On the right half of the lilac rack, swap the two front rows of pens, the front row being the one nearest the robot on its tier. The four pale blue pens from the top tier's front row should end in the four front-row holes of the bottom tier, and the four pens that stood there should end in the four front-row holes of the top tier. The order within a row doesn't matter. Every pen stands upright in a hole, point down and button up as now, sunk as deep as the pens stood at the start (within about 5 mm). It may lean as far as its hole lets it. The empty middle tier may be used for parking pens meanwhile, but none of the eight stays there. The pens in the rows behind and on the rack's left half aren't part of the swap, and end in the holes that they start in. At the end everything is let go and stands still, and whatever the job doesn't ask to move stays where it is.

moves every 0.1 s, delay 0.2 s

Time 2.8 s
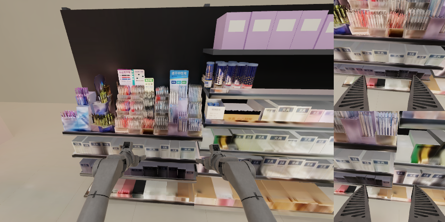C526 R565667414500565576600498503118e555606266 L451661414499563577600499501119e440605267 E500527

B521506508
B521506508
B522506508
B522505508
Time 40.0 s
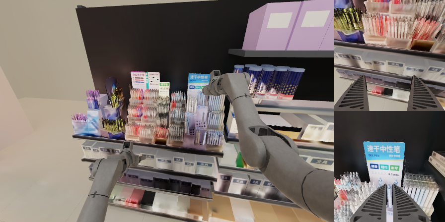C526 R567574476499540592600501500014e554564320 L450662414501563577600499500119e437606267 E500527

R499494508
R500495505
R499496503
R499497502
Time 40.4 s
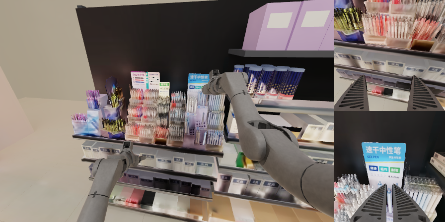C526 R567574480499540592600501500014e554561321 L450662414501563577600499500119e437606267 E500527

R499497502
R499499502
R499501501
R500502501
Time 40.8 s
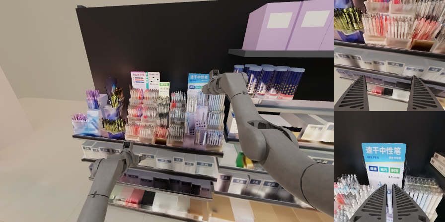C526 R567574480499539592600501500014e554561321 L450662414501563577600499500119e437606267 E500527

hold
R500498501
hold
hold
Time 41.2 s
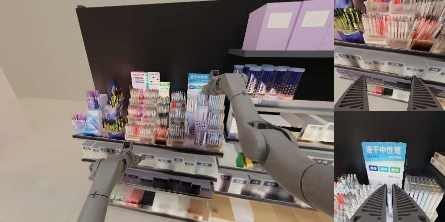C526 R567575480499539592600501500014e554561321 L450662414501563577600499500119e437606267 E500527

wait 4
R500500500500500499495
R500500500500500499495
R500500500500500500495
R500500500500500500495
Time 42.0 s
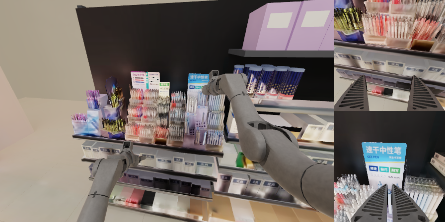C526 R567574480499539592600500500006e554561321 L450662414501563577600499500119e437606267 E500527

hold
hold
R502493499
R504486497500500500507
R503476497
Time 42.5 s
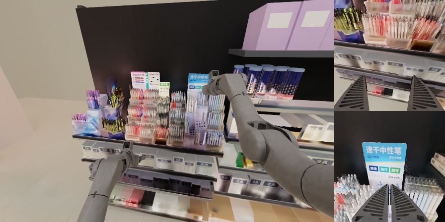C526 R567574480499538592600500500004e554561321 L450662414501563577600499500119e437606267 E500527

R502467499
R500468497
R499472495
R497485485
